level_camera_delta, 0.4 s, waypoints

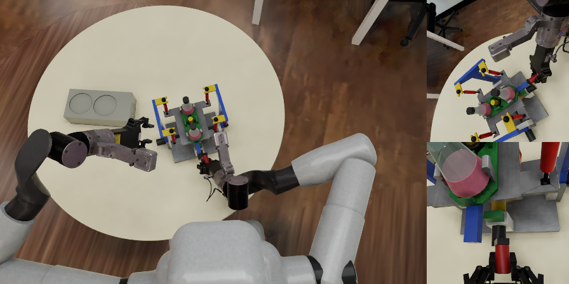R -41 1080 305, -37 74 57, 93 27 26, 18. L -194 822 313, 50 77 41, -17 55 -82, 36. Camera 1176, -2 94 33, 100 2 0

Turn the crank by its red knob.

R520531506500501499482 L500500500500500500501
